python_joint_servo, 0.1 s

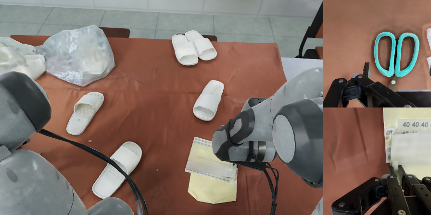R joints 25 10 -15 -153 8 163 15, 409 -177 29, 0 0 -100, 22 98 0, 9. L joints 53 11 -1 -145 2 156 55, 287 591 51, -1 0 -100, 6 100 0, 88. Camera -112 58 967, 63 6 -78, 9 -100 0
right.servo_j([0.436, 0.181, -0.270, -2.679, 0.145, 2.843, 0.270])
right.gripper.move(0.009)
left.servo_j([0.923, 0.200, -0.020, -2.524, 0.036, 2.715, 0.954])
left.gripper.move(0.088)

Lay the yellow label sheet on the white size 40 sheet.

right.servo_j([0.431, 0.181, -0.265, -2.682, 0.148, 2.846, 0.266])
right.gripper.move(0.000)
